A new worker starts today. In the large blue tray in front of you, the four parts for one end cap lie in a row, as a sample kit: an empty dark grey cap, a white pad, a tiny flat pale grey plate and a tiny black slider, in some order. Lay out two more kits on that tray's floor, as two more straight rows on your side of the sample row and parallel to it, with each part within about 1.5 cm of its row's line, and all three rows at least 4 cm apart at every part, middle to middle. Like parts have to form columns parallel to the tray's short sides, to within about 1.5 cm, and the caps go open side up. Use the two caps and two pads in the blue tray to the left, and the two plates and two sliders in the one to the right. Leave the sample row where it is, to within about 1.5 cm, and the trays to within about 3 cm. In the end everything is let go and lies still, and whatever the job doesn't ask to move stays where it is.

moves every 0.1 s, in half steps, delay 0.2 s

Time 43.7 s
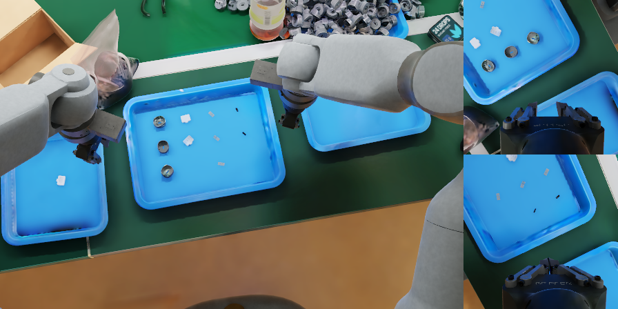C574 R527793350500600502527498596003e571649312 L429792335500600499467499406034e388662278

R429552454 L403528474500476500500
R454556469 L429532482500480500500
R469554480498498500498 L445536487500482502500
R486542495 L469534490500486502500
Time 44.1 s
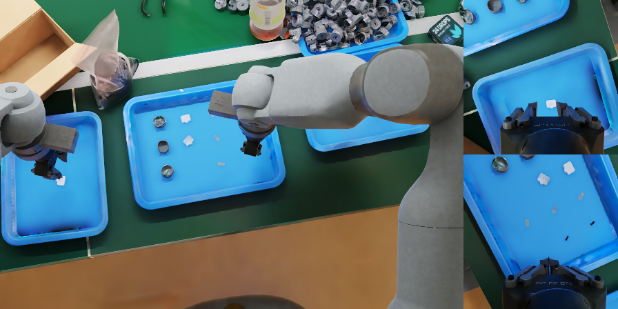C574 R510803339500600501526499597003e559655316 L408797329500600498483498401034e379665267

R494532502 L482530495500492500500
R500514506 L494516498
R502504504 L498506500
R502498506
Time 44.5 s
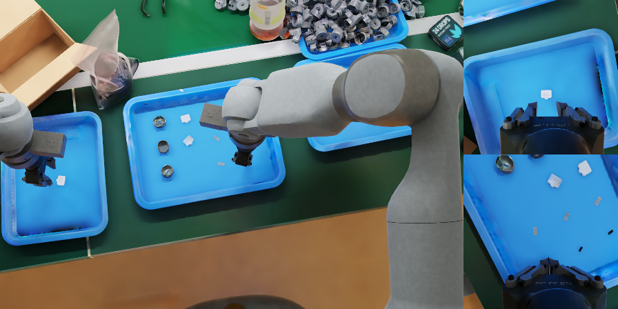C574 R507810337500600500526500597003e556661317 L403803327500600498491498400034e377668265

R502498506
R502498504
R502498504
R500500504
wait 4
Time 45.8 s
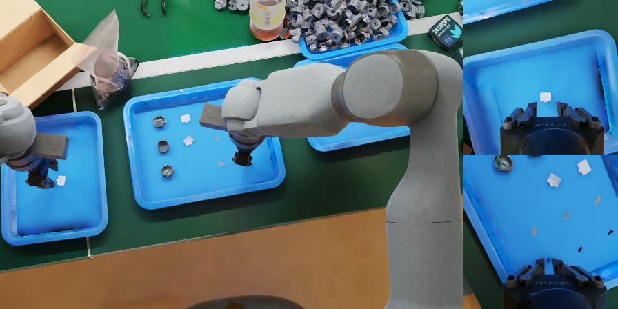C574 R507811337500600500526500597017e556662318 L404806326500600498493498400034e378669267

L502518500
L502506502
L502502502
hold
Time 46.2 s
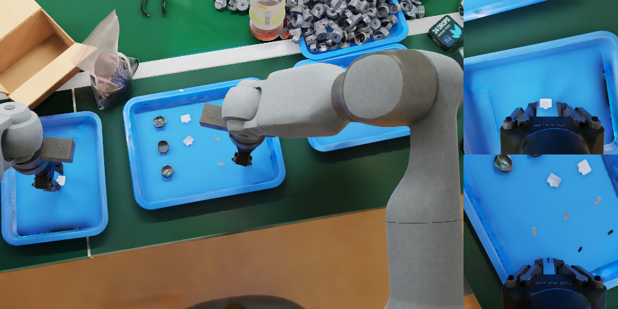C574 R507811337500600500526500597018e556662318 L405810326500600498494498400034e378671269

hold
L500502500500498500474
L500502500500498500474
L500502498498500500482
L500500500498500500490
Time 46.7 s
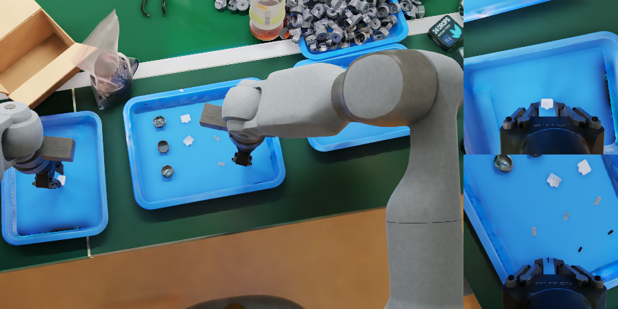C574 R507811337500600500526500597018e556662318 L405810327500600499494499400023e379671269

L500500500500500500490
L500500500500500500490
hold
hold
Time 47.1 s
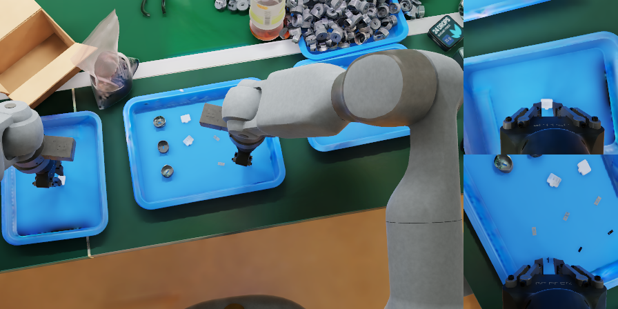C574 R507811337500600500526500597018e556661317 L405810327500600498494498400019e379671269

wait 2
R502488500 L502484500
R502474500 L506466500
R514452499 L534438506
R526438494 L560424510
R555428491 L601428514
R577428487 L625438516
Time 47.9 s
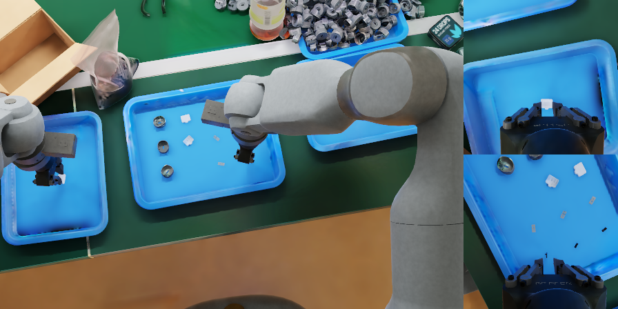C574 R509804338500600501525499597018e558656316 L409803326500600497495497400019e379668269

R599438484 L639458515502502500490
R605450482 L639470517
R610462479e555438457 L641490513
R610468479e545442455 L639502513
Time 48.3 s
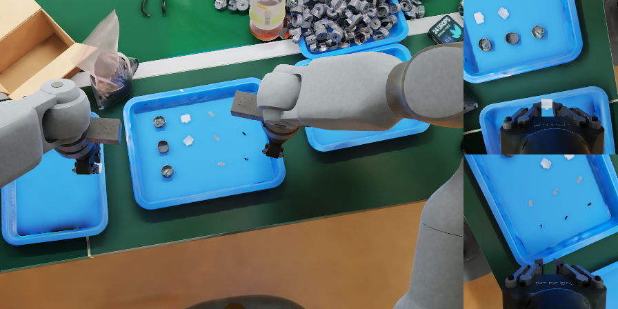C574 R525791336500600501525499597018e570643310 L433793329499600498496498400019e386664276

R607474483 L635518514e594502576
R601480484 L631528518e608496575
R585486483 L603542516504502502490
R573490484e520474473 L581552513
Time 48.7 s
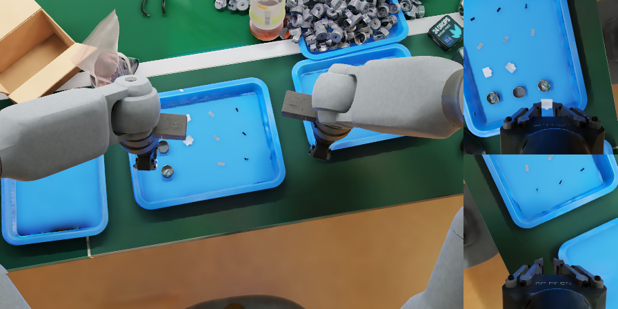C574 R546786334500600501525499597018e581634302 L462794331501600498495498400019e402666290

R559494488e505478480 L552556507
R553494491 L533554510
R537498492 L513542509e545504517
R525498491 L508530504e543488515
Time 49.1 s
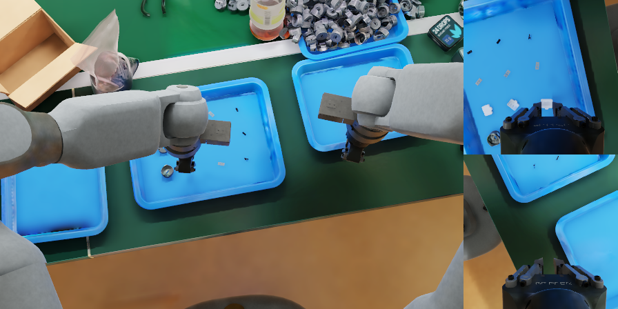C574 R558784332500600501525499597018e586630297 L477803333500600499493499400019e417669300

R512500493 L497512510
R504500496e494496500 L495502510
Re492498502 L500498506
L500496504
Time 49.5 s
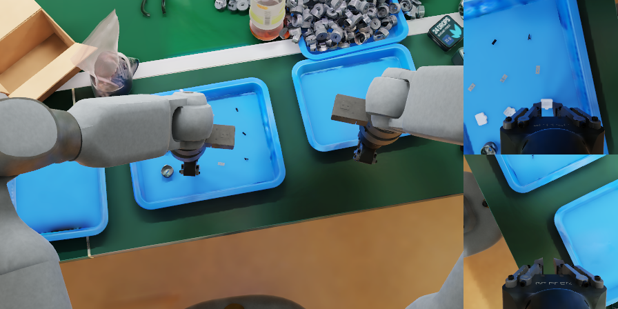C574 R564783331500600501525499597018e588629295 L479810333500600499494499400019e424670303

L502496504
L502498504
L500498504
hold
hold
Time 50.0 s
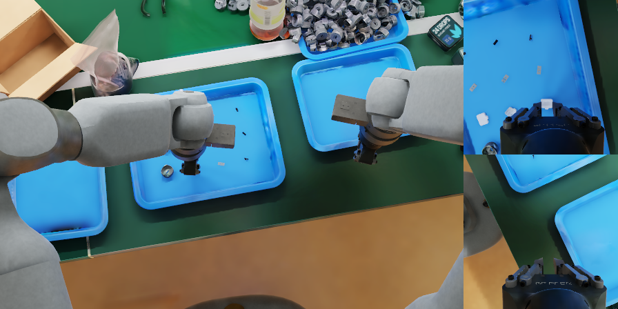C574 R564783331500600500525500597018e587628296 L479810333500600499494499400019e424670303

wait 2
L500500500500500500516
L500500500500500500516
L500500500500500500513
hold
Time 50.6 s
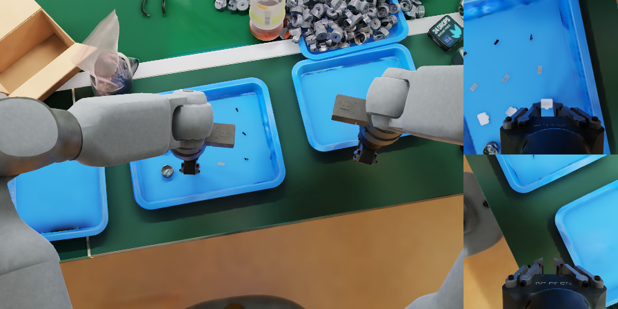C574 R564783331500600500526500597018e587628296 L479810334500600500494500400025e424670303

hold
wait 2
L500484500
L498470498
L482442493
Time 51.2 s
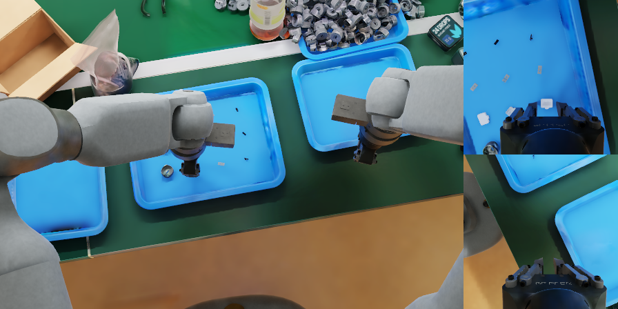C574 R564783331500600500526500597018e587628296 L479810334500600499494499400033e424669302

L471422484e488412473
L441416474e473394458
L414422463
L397442450
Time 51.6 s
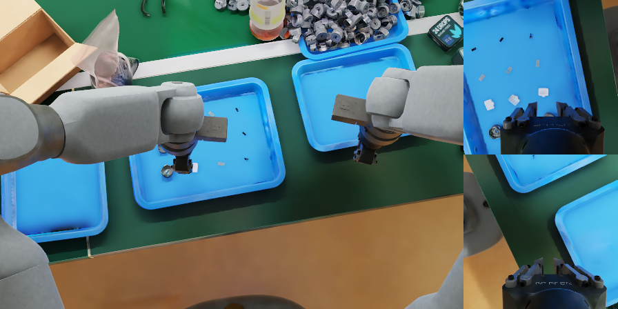C574 R564783331500600500526500597018e587628296 L474797332500600500495500400033e420658298

L401456448e448428435
L409472450e465436442
L416478459
L432488466
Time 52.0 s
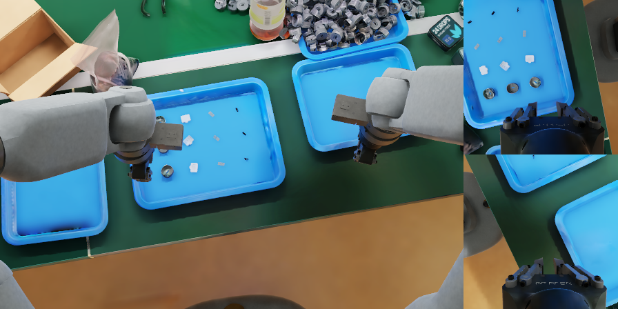C574 R564783331500600500526500597018e587628296 L455786324500600500494500400033e409643286

L446492471
L461496478e493476478
L473498484e503478484
L486498493
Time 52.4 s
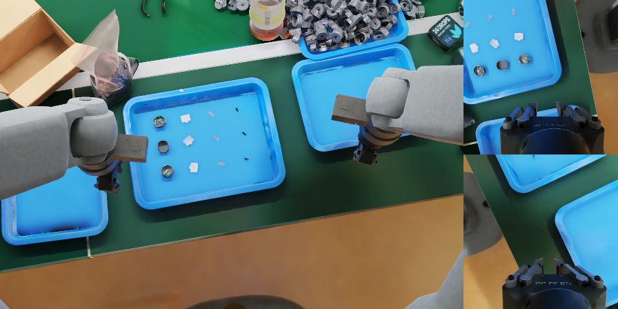C574 R564783331500600500526500597018e587628296 L442783319500600500494500400034e403637278

L496500498
hold
hold
hold
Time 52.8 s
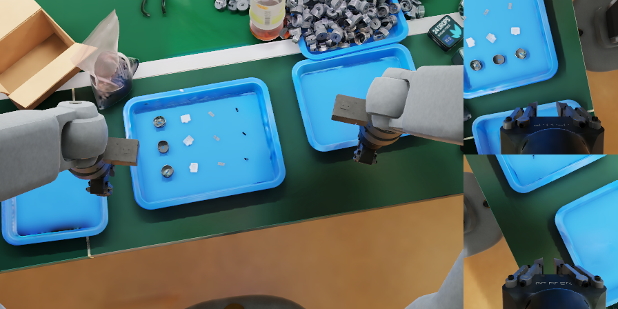C574 R564783331500600500526500597018e587628296 L439783317500600499494499400034e404635277

hold
hold
hold
hold
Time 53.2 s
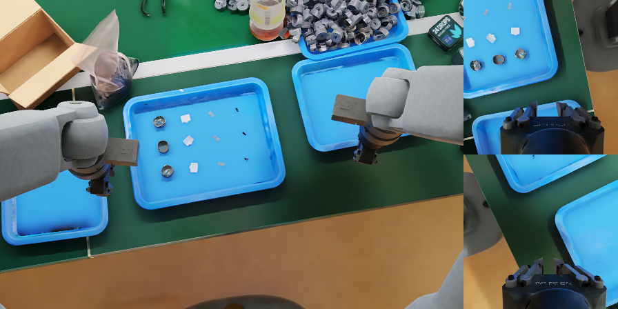C574 R564783331500600500526500597018e587628296 L439783317500600499494499400034e404635277

hold
hold
hold
hold
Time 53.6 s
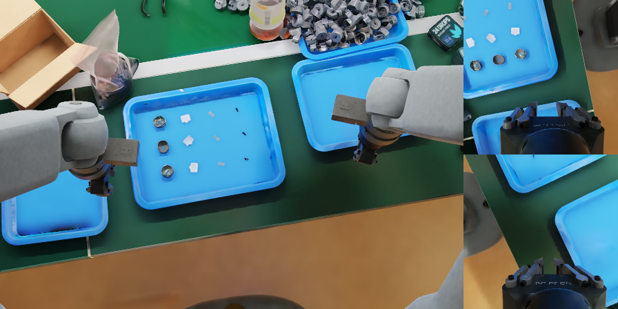C574 R564783331500600500526500597018e587628296 L439783317500600500494499400034e404635277

hold
hold
hold
hold
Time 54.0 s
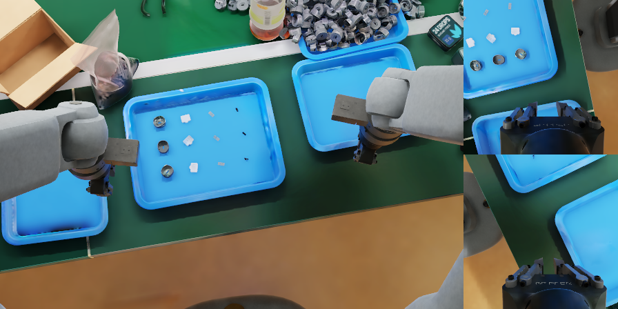C574 R564783331500600500526500597018e587628296 L439783317500600500494500400034e404635277

done
